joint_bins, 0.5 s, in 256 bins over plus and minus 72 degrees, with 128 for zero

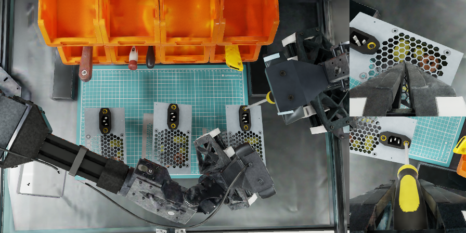R joints 10 -26 20 -3 82 -5, -39 -200 290, 0 25 -97, 96 26 7, 25. L joints -25 41 -33 49 61 -68, -135 -152 165, 43 -62 -66, -87 -48 -11, 0. Camera -161 1 806, 16 -2 -99, -2 -100 2

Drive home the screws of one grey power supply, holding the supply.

127 128 129 128 127 181 0 128 128 128 128 128 128 0
